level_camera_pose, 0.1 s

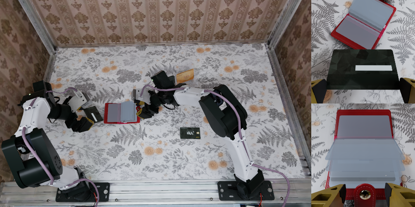R -103 912 506, -79 61 -3, -4 0 100, 45. L -308 834 436, 52 80 29, 55 -6 -83, 84. Camera 947, -3 86 50, 100 3 0
R474728377421561497496500600045 L423709359552580529555494417084

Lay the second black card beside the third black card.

R474728377421562497496500600046 L422708360549581533557499418077
